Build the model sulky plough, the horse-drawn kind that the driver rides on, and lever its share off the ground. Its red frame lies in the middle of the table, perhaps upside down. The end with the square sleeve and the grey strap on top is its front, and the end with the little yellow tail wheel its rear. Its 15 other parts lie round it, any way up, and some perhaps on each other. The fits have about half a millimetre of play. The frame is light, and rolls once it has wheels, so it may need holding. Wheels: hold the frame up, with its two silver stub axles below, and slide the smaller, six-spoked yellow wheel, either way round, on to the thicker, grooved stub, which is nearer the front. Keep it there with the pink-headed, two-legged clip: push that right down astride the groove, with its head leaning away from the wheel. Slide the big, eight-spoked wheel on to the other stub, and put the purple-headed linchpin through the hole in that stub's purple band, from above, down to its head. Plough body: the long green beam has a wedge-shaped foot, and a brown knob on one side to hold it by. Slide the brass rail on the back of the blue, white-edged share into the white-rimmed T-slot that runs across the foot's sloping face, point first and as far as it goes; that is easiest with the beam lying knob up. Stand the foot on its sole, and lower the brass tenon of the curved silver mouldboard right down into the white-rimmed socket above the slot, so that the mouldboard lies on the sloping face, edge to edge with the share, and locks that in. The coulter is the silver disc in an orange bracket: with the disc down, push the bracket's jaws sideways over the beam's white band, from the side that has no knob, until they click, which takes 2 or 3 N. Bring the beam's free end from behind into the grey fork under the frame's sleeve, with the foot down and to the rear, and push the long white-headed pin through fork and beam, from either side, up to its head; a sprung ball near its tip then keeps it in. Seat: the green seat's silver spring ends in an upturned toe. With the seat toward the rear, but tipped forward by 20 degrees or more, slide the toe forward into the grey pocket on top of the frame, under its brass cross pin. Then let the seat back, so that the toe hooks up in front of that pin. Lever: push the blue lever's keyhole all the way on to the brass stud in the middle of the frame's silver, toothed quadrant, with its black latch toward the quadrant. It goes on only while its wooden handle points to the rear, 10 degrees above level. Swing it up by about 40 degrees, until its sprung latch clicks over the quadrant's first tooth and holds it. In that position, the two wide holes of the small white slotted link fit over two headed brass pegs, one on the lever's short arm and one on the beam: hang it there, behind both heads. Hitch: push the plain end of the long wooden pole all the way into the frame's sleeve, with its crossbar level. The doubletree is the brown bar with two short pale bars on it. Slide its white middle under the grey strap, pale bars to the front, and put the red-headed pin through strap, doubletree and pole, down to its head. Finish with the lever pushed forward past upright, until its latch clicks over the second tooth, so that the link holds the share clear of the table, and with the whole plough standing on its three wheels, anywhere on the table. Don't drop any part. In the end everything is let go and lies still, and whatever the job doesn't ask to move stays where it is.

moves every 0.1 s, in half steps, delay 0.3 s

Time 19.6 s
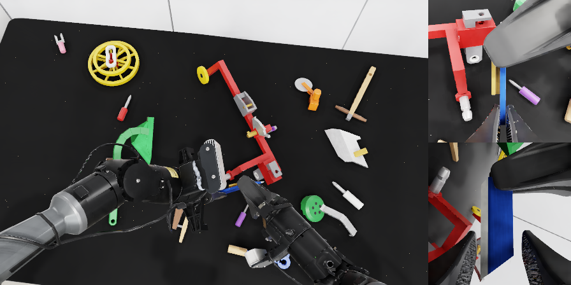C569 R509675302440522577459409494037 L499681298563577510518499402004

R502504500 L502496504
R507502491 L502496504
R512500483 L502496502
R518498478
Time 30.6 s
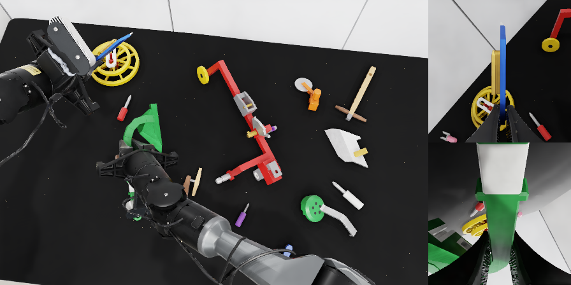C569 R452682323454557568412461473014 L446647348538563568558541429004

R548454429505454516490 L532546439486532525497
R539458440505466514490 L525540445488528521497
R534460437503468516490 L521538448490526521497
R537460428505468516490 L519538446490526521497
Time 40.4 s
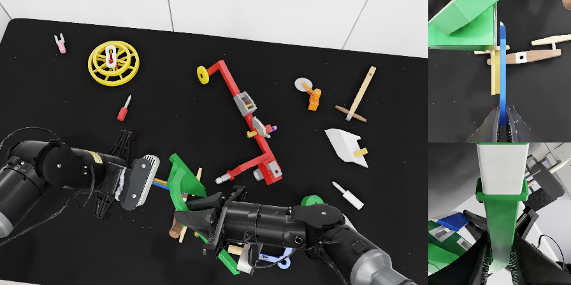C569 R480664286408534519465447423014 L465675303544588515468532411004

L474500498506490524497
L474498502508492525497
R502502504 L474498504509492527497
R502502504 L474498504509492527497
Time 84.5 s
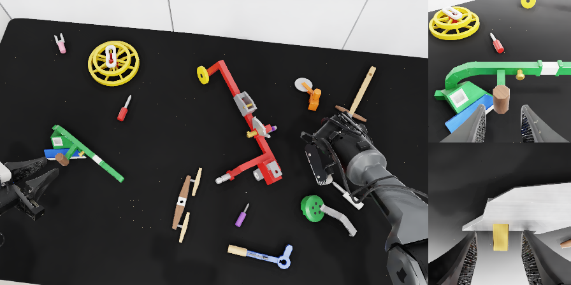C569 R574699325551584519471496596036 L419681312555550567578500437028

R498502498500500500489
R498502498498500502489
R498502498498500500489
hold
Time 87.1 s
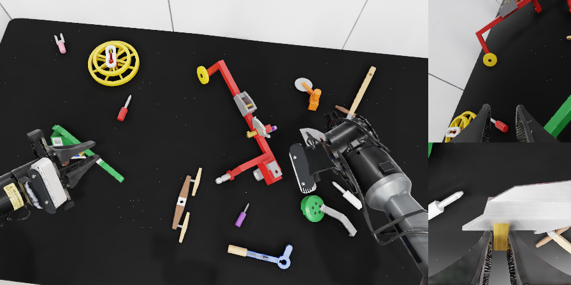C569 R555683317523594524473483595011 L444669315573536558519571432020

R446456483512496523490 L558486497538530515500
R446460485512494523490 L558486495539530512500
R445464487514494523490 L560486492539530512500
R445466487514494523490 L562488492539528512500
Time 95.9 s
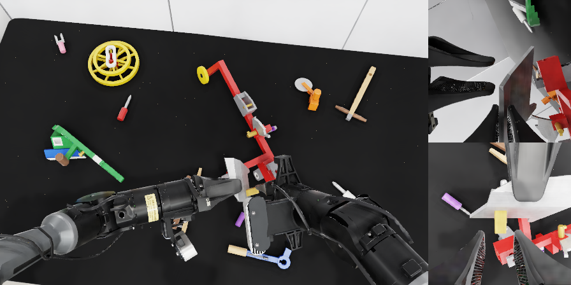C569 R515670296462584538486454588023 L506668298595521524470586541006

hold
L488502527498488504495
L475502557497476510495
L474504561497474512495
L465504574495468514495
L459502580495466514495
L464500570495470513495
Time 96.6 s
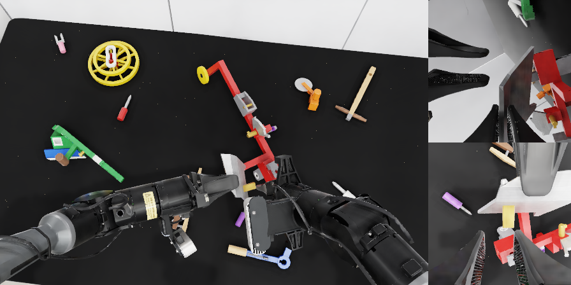C569 R515670296462584538486454588023 L504669301593523529466586538006

L458498570495468513495
L451496573493464513495
L456496564495468513495
L448496563493466511495
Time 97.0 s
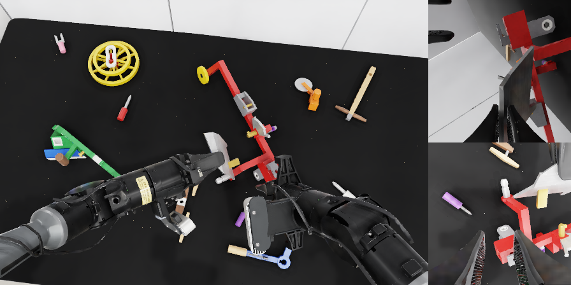C569 R515670296462584538486454588023 L498669312585531543454584530006

L440496564491464511495
L449494553493470511495
L443494554491468511495
L435492554489464509495
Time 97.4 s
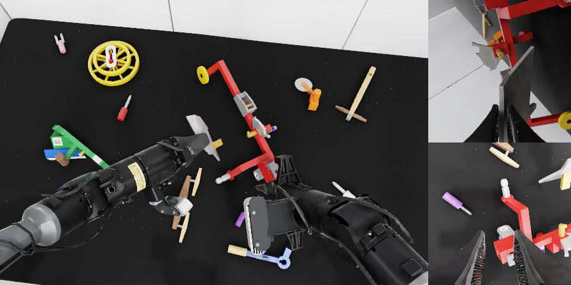C569 R515670296462584538486454588023 L492669320576537554446582520006

L446492543491470507495
L438492542489466507495
L429492541485464509495
L441492534489470507495
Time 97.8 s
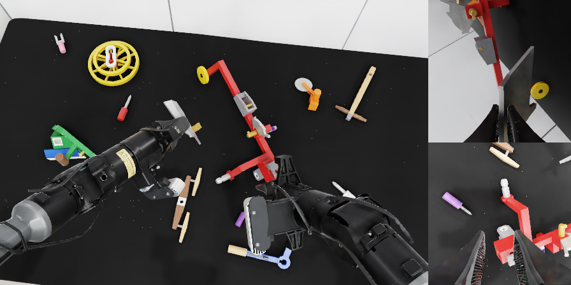C569 R515670296462584538486454588023 L482669328563544564439579506006

L433492530487468507495
L424492527485466507495
L440492522488472505495
L433490518484468505495
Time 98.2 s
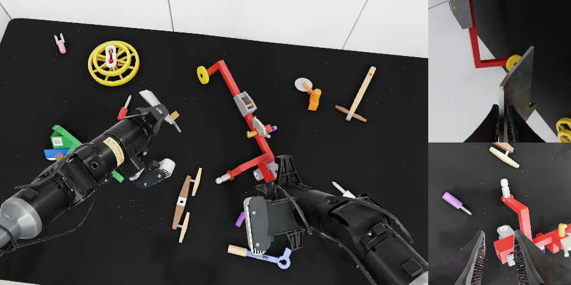C569 R515670296462584538486454588023 L472668334549550571437577489006

L425488515482464504495
L412488508478460504496
L408488503476458504495
L411490492474460502495
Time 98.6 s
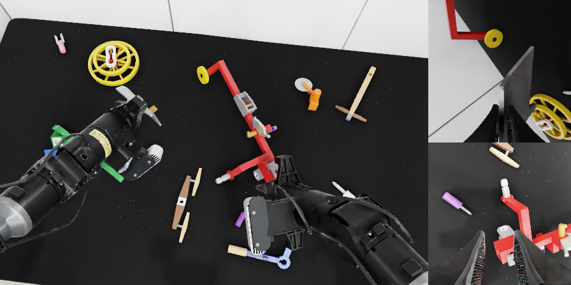C569 R515670296462584538486454588023 L462668337536556574438574474006

L412490484472460501495
L417490474470460499496
L420488465470460499496
L428488457470462499495
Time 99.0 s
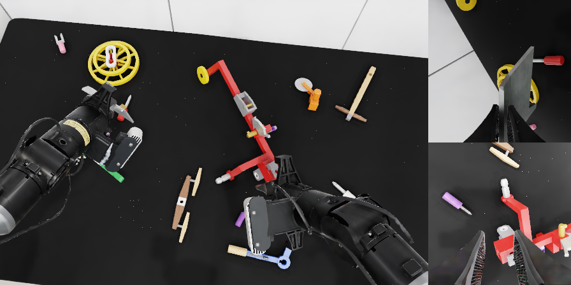C569 R515670296462584538486454588023 L449666337519565573445569452006

L431488450468460497496
L435490450467462493496
L437494452465462491496
L437510474465466489496
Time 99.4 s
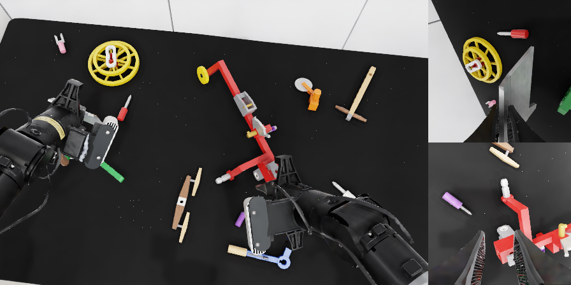C569 R515670296462584538486454588023 L434664332502577563461559429006

L437524494463468489496
L436538506462470485496
L436546508462472483496
L444546507464476483496
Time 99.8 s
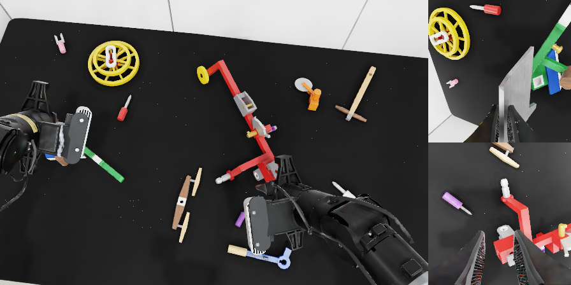C569 R515670296462584538486454588023 L425662326495586551479549416006

L454540506470482485496
L472530501479490488496
L488530499485496493496
L498530500490500497496
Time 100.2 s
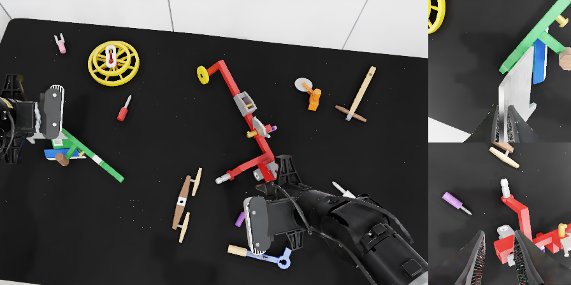C569 R515670296462584538486454588023 L413669329496594533501533406006

L500530502492502499496
L502528504
L504526502
L504528500
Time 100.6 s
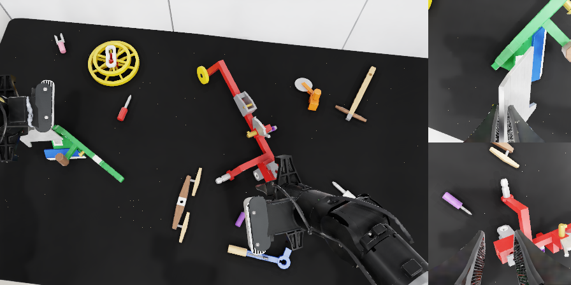C569 R515670296462584538486454588023 L410673330498596527507527404006

L504528500
L504524500
L504522498
L504520496
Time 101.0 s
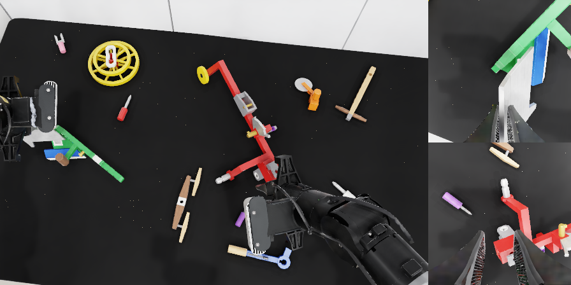C569 R515670296462584538486454588023 L409676331498596527507527404006

L504518496
L504514496
L504512496
L503510494
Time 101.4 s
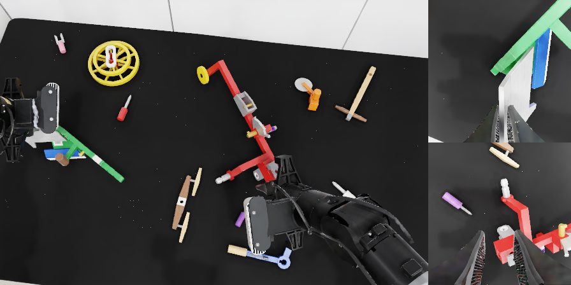C569 R515670296462584538486454588023 L409678331498596527506527404005

L503510494
L501510494
L502506496
L502504496
L500502496
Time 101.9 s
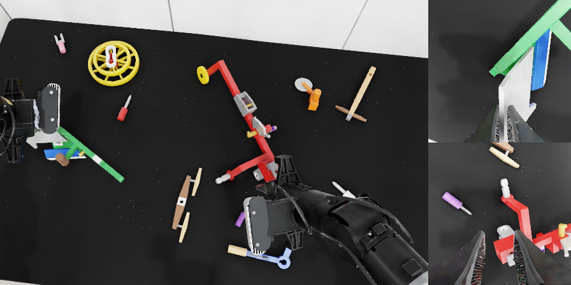C569 R515670296462584538486454588023 L410679331498596526507527404005

hold
hold
L502504496
L504510496496498498496
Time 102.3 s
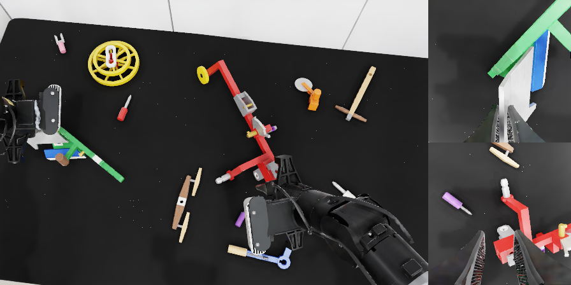C569 R515670296462584538486454588023 L410680331499597526506526403005

L502508498
L500506498
hold
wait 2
L500500502
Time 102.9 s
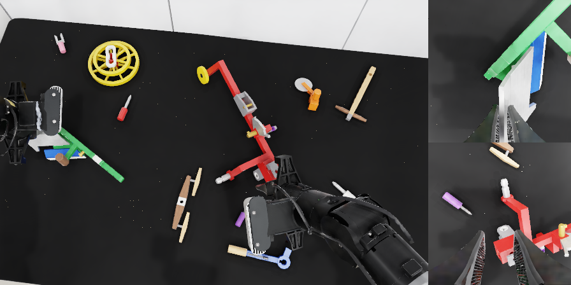C569 R515670296462584538486454588023 L410681330499597524506524403005

L502502500
L500506502
L500508502
L500508502
L500510502
L500508504
L498508504500498500496
L499508506
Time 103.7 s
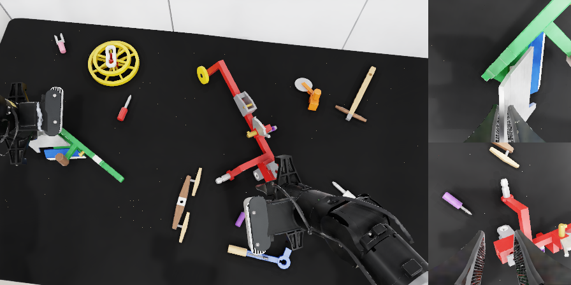C569 R515670296462584538486454588023 L410682330499597523506523403005

L499508506500500500496
L499512508496500500496
L499514508494500501496
L499514510492500499496
L499518510490500499496
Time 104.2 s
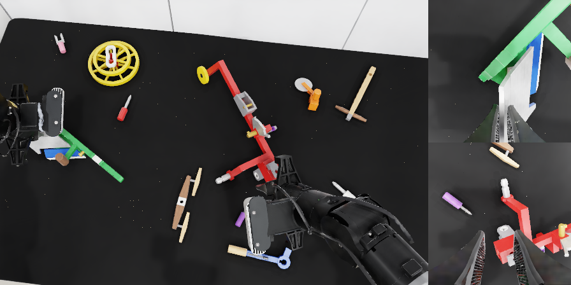C569 R515670296462584538486454588023 L410683330499598521506521403005

L499518508492500499496
L501518506
L501518506
L501516506
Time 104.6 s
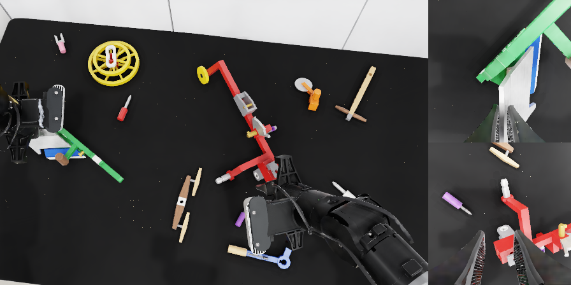C569 R515670296462584538486454588023 L410683330499599517507517402005

L501516506
L501518506
L501516506
L501516506
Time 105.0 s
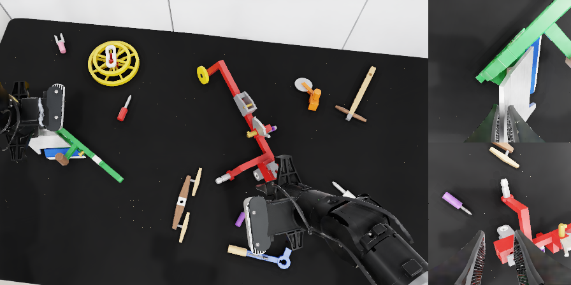C569 R515670296462584538486454588023 L410683330500599516507516402005

L501516506
L501516506
L501516506
L501516506
L501516506
L498508504
L498498504
L500492504
L500484502
L500476502
L500470502
L500474502506500501496
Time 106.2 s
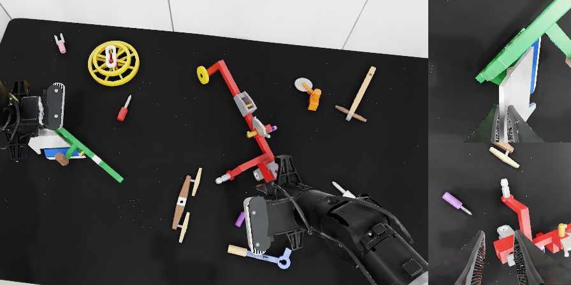C569 R515670296462584538486454588023 L410683331500599515507515401005

L500480498510500501496
L500486496516500502496
L500490496518500502496
L498490502516500502496
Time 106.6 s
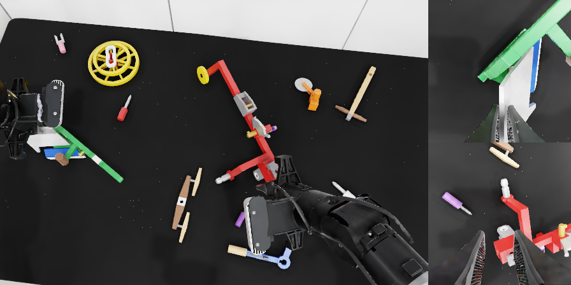C569 R515670296462584538486454588023 L410682331500599515507515401005

L499488506512500501496
L499484506508500501496
L498484504508500501496
L498484504508500501496
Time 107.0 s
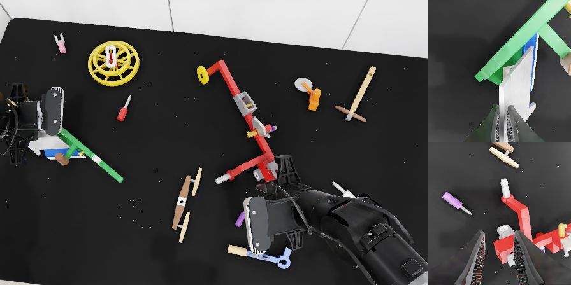C569 R515670296462584538486454588023 L410683329500598519507519402005

L498484504506500501496
L498488504
L498492502
L498494502
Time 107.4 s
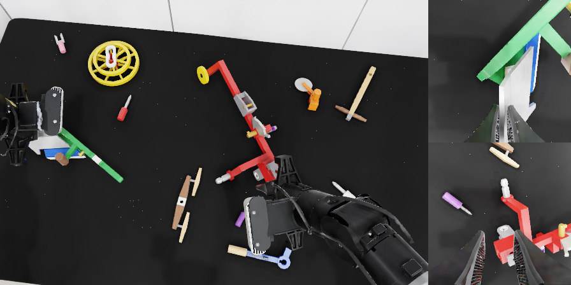C569 R515670296462584538486454588023 L410682329500598520507520402005

L498496502
hold
hold
L500498504504502502496
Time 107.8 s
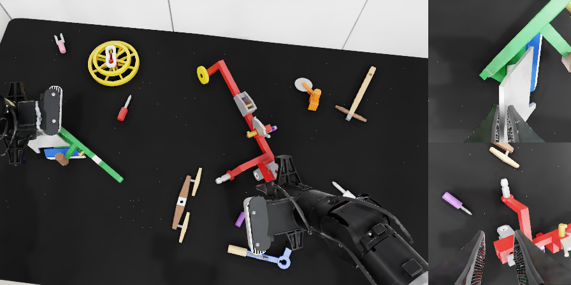C569 R515670296462584538486454588023 L410681330500598522507522403005

L501498508506504503496
L501498506504504504496
hold
L502506496
L502506496
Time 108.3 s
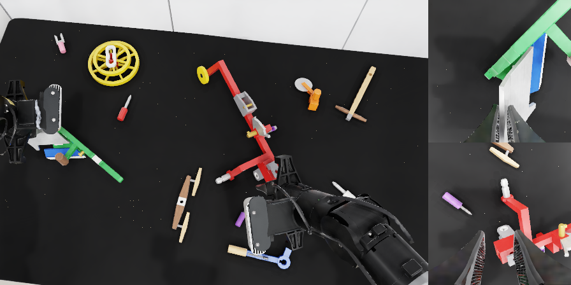C569 R515670296462584538486454588023 L410680331499597525506525403005

L502506496
L502504496
L500504498
hold
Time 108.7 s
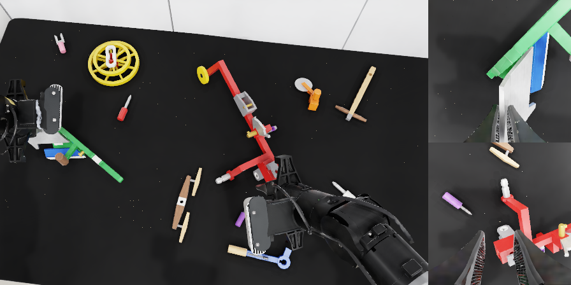C569 R515670296462584538486454588023 L410680331499597525505525403005

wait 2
L500502500
L500504500498500498496
L500506502
L498508504
L501508506
L501508506
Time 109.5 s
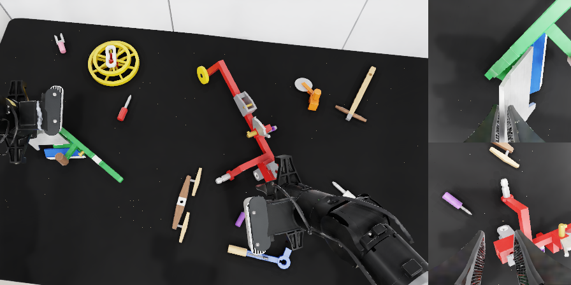C569 R515670296462584538486454588023 L410681331499597525505525403005

L501508508
L501508510
L501508508498500498496
L501508508
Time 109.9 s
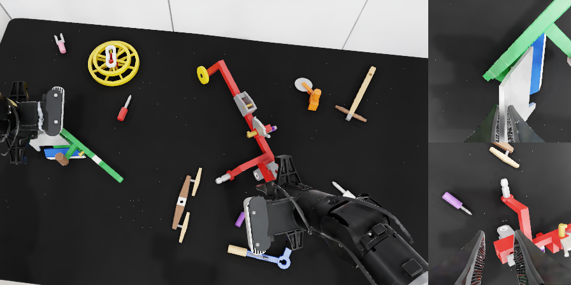C569 R515670296462584538486454588023 L410682331499597524504524403005

L501508508
L501506508
L501506508496498498496
L501510508492498499496
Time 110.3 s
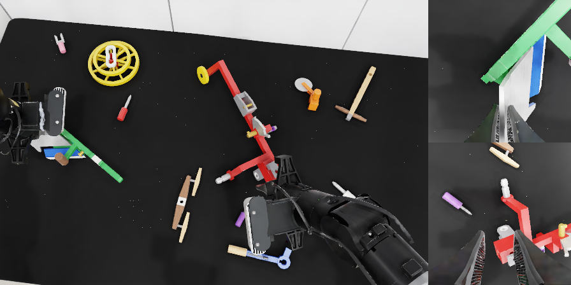C569 R515670296462584538486454588023 L410683331499597523504523403005

L501510508490498499496
L501510506488498499496
L498506504492498499496
L498502502494498499496
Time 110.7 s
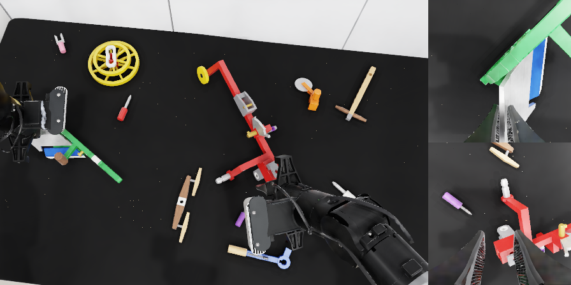C569 R515670296462584538486454588023 L410685332499598520504521402005

hold
hold
hold
hold
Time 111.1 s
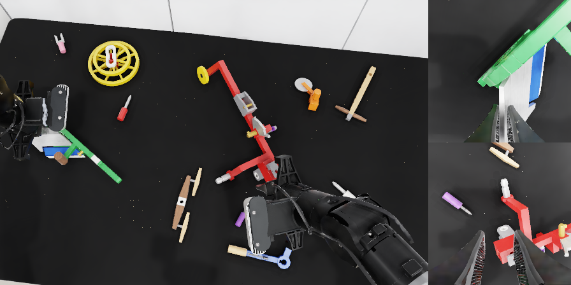C569 R515670296462584538486454588023 L410686332499599517504517402005

hold
hold
hold
hold
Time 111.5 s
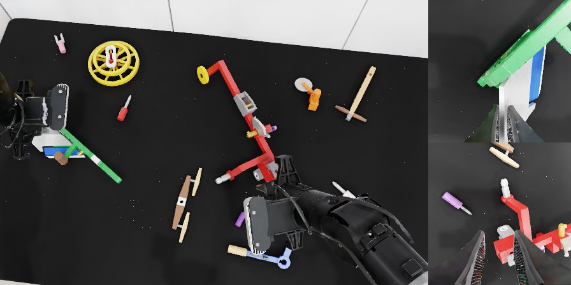C569 R515670296462584538486454588023 L410686332499599516504516401005

hold
L502506502
L500512502500502500496
L500512500
L500516502
L500520500498504500496
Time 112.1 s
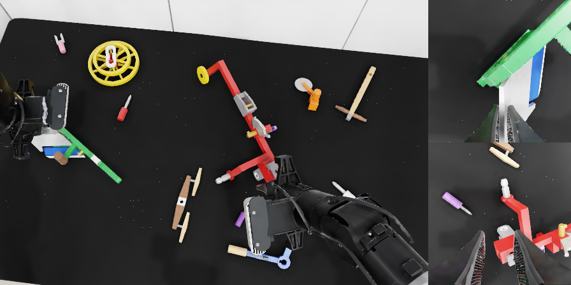C569 R515670296462584538486454588023 L410686332499599516504516401005

L500518500
L500514500
L500514500
L500512500
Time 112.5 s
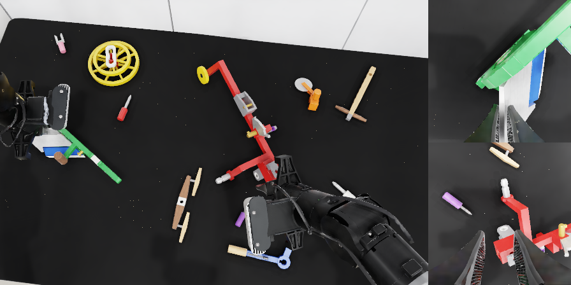C569 R515670296462584538486454588023 L410687333499599515504515401005

L500512500
L500512500
L500512500
L500512500
L500510500
L500510500
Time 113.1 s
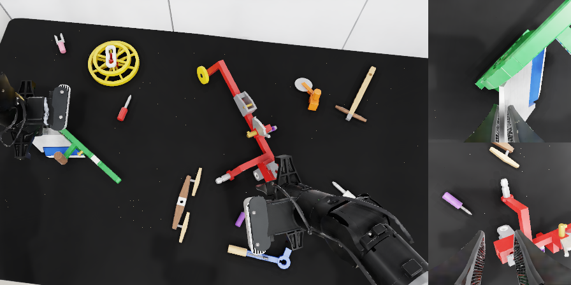C569 R515670296462584538486454588023 L410687333499599515503515401005

L500510500
L500510500
L500510500
L500510500
L500510500
L500510500
L500510500
L498510500
L498512500
L498512500
L498512500
L498512500
L498512500
L498512500
L498512500
L500512500
L498512500
L498512500
L498512500
L498512500
L498512500
L498512500
L498514502500502498496
L498514502
L498514502
L500514502
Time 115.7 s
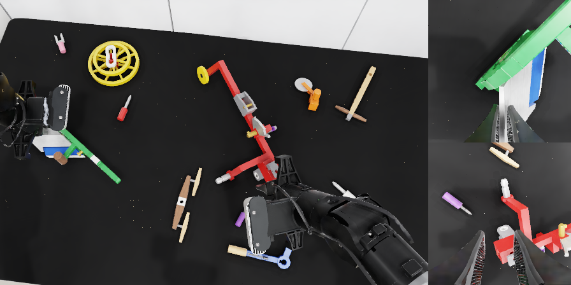C569 R515670296462584538486454588023 L410687333500599515502515401005

L500514502
L500514500
L500514502
L500514500
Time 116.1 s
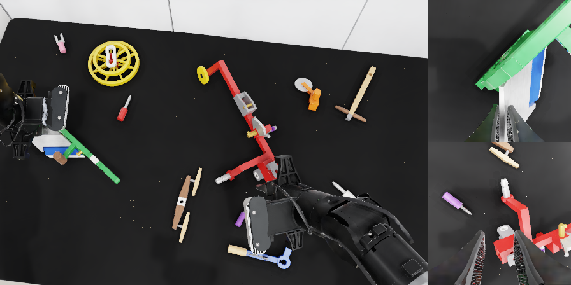C569 R515670296462584538486454588023 L410687333500599515501515401005

L500514500
L500514500
L500514500
L500514500
L500506498
L500506498
L500506498
L500506498
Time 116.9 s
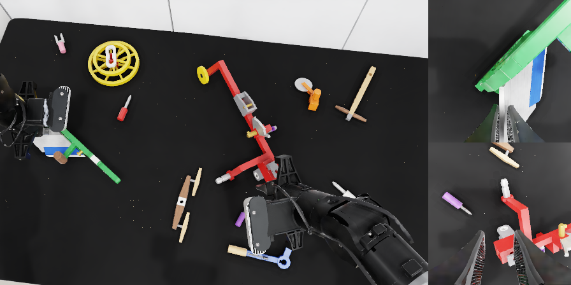C569 R515670296462584538486454588023 L410688333500599516500516401005

L500506498
L500506498
L500506498
L500506498
L500506498
L500506498
L500506498498498500514
L500506498498498500510
L500506498498498500506
L500492496
L500488496
L500490496
L500490496
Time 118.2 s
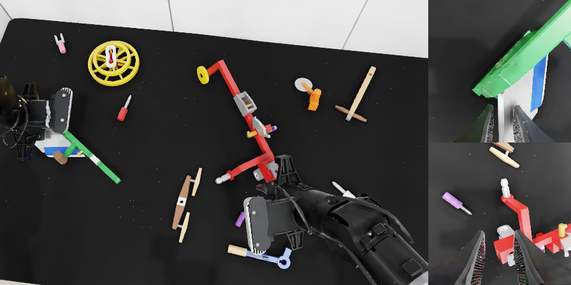C569 R515670296462584538486454588023 L410691333500599515501515401015

L500490498
L500480498
L500472496
L499454494
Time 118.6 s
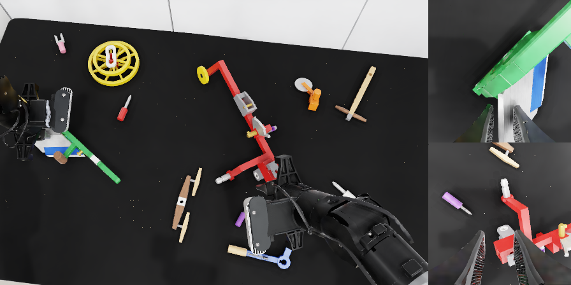C569 R515670296462584538486454588023 L410691333500599515502515401015

L499440494
L500454496
L498474498
L498490500
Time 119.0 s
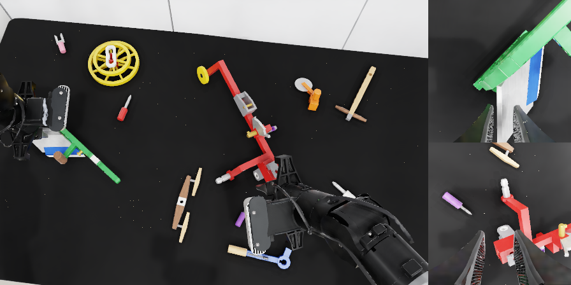C569 R515670296462584538486454588023 L410688333500599515502515401015

L498494500
L498494502
L498496502
L498496502
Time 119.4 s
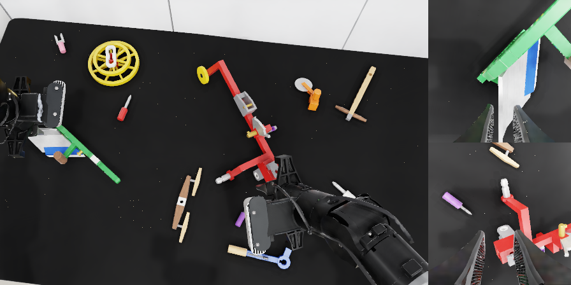C569 R515670296462584538486454588023 L410682332501599515502515401015

hold
hold
hold
hold
hold
